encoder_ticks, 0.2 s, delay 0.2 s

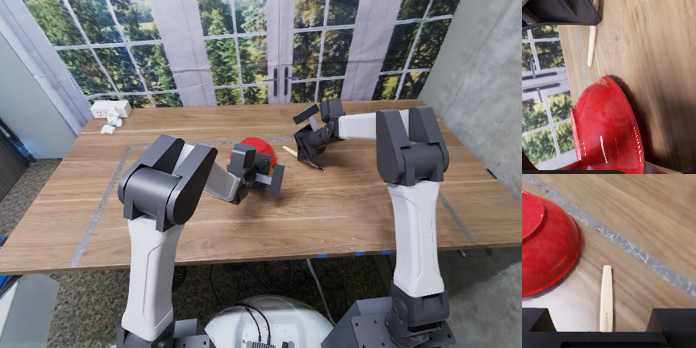R joints 4 131 95 -15 -25 -26, 542 -158 13, 55 46 -70, 64 -77 -1, 30. L joints -27 122 62 32 -2 90, 510 40 43, 80 -37 -47, -42 21 -88, 61. Camera -98 55 622, 68 -7 -73, -10 -99 0
2094,3540,3133,1878,1766,1750,30,1737,3439,2755,2416,2024,3067,61

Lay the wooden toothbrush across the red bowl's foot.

2094,3543,3130,1897,1770,1752,30,1738,3447,2752,2434,2024,3067,20
